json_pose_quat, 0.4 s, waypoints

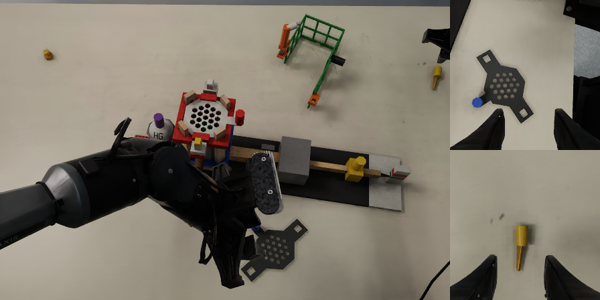R 501 -435 81, 34 -11 -93, -31 -95 1, 40. L 138 -26 144, -12 -54 -83, -98 -7 18, 41. Camera -4 23 705, 44 -2 -90, -1 -100 1
{"right": {"position": [0.501, -0.435, 0.081], "rotation": [0.031, 0.972, -0.152, 0.178], "gripper": 0.040}, "left": {"position": [0.138, -0.026, 0.144], "rotation": [0.251, 0.719, -0.632, 0.140], "gripper": 0.041}}

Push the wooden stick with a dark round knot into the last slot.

{"right": {"position": [0.499, -0.436, 0.074], "rotation": [0.030, 0.973, -0.155, 0.171]}, "left": {"position": [0.196, -0.010, 0.075], "rotation": [0.190, 0.653, -0.712, 0.173], "gripper": 0.040}}
